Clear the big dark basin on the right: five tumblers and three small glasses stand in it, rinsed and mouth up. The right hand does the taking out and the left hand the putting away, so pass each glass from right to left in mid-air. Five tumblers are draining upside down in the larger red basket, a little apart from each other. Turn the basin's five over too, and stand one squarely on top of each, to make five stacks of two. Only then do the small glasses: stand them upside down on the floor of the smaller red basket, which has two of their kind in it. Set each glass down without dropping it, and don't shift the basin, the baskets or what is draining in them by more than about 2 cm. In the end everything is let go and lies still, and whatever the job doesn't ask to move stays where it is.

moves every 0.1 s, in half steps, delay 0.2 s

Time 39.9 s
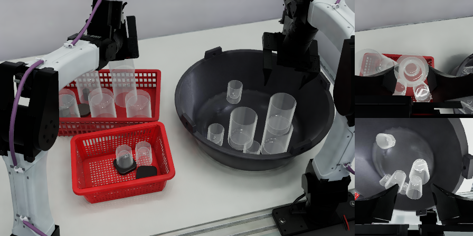C546 R560681458493595529599509494083 L457672483500548588600494503065

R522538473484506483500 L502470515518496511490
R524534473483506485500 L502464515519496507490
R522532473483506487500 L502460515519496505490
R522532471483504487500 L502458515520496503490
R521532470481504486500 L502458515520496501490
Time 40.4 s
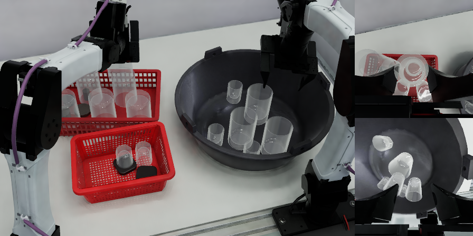C546 R561683458497595530600506492083 L457674483498549587600501501065

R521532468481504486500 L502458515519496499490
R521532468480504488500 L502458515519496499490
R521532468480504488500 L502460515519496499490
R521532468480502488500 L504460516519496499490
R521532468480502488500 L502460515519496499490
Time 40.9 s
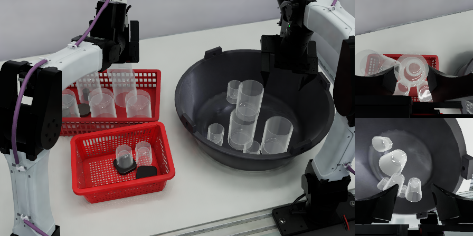C546 R561683458497595531600505492083 L456673483498549587600501501065

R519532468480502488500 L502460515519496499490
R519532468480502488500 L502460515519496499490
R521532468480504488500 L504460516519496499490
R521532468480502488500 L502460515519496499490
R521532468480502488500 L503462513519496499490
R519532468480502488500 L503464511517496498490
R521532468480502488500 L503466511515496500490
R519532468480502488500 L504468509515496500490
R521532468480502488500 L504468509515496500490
